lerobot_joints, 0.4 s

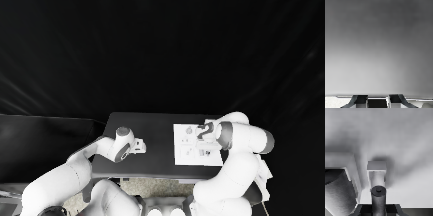R joints -22 23 8 -136 -12 120 43, 343 -351 47, -62 1 -78, -3 -100 0, 13. L joints -34 -41 38 -172 33 131 18, 290 230 201, 0 0 -100, 0 -100 0, 21. Camera -77 38 1089, 66 -2 -75, -2 -100 1
{"right_j1.pos": -22.0, "right_j2.pos": 23.4, "right_j3.pos": 8.0, "right_j4.pos": -135.5, "right_j5.pos": -12.2, "right_j6.pos": 119.9, "right_j7.pos": 43.2, "right_grip.pos": 17, "left_j1.pos": -33.8, "left_j2.pos": -41.5, "left_j3.pos": 37.7, "left_j4.pos": -171.6, "left_j5.pos": 32.5, "left_j6.pos": 131.5, "left_j7.pos": 18.4, "left_grip.pos": 27}

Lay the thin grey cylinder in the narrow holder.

{"right_j1.pos": -21.7, "right_j2.pos": 25.8, "right_j3.pos": 8.0, "right_j4.pos": -133.6, "right_j5.pos": -12.0, "right_j6.pos": 120.6, "right_j7.pos": 44.0, "right_grip.pos": 0, "left_j1.pos": -33.8, "left_j2.pos": -41.5, "left_j3.pos": 37.7, "left_j4.pos": -171.6, "left_j5.pos": 32.5, "left_j6.pos": 131.5, "left_j7.pos": 18.4, "left_grip.pos": 28}
